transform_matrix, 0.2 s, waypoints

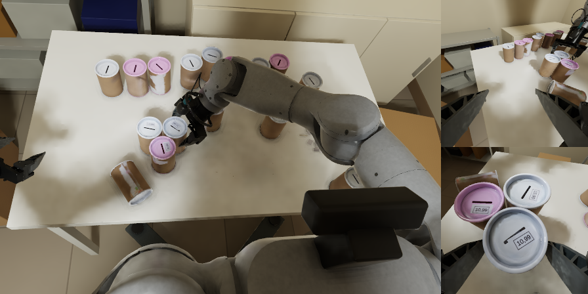R 455 160 72, -14 56 -82, 97 26 1, 81. L 351 508 178, 71 -39 -58, -48 -88 1, 83. Camera 2 179 856, 45 -16 -88, -9 -99 14
right matrix: -0.215 0.966 -0.143 0.455 0.791 0.258 0.555 0.160 0.573 0.007 -0.819 0.072; gripper: 0.081
left matrix: 0.516 -0.475 0.713 0.351 -0.268 -0.880 -0.393 0.508 0.814 0.012 -0.581 0.178; gripper: 0.083

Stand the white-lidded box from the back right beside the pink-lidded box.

right matrix: -0.214 0.967 -0.141 0.458 0.791 0.256 0.556 0.144 0.573 0.007 -0.819 0.093; gripper: 0.083
